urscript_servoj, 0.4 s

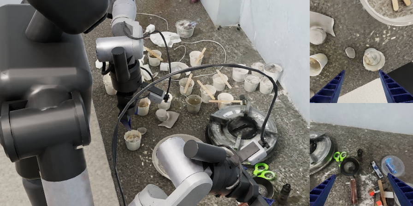R joints -9 -25 -18 -135 -35 85 -91, 437 -294 180, 79 13 -60, 18 -98 1, 103. L joints -74 51 -74 -139 67 88 14, 215 87 90, 11 -6 -99, -51 -86 0, 71. Camera 43 -738 979, 20 69 -70, 96 -28 0
servoj([-0.1648, -0.4332, -0.3152, -2.3514, -0.6090, 1.4899, -1.5809]) # right
rq_move(0) # right
servoj([-1.2845, 0.8937, -1.2887, -2.4330, 1.1643, 1.5369, 0.2505]) # left
rq_move(79) # left

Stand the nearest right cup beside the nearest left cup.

servoj([-1.2294, 1.1482, -1.2497, -2.4273, 1.2118, 1.4154, 0.4807]) # left
rq_move(78) # left
